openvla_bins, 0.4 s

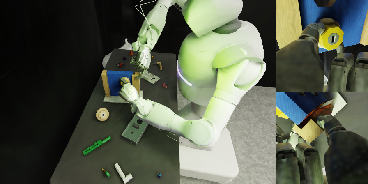R -9 -109 964, -51 61 61, 11 -65 75, 40, tips -53 -66 200, -52 -117 200, -29 -73 101, -9 -76 96, 11 -84 87. L -84 -47 973, -41 -31 86, -71 -48 -52, 42, tips -48 71 197, -48 124 197, -23 80 98, -2 81 92, 15 86 84. Camera 826, 0 -70 -72

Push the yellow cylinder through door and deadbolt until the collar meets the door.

128 128 128 128 128 128 0 128 128 128 128 128 128 128 128 128 128 128 128 128 128 128 128 125 130 130 126 130 112 128 128 128 128 128 128 128 128 128 128 128 128 128 128 128
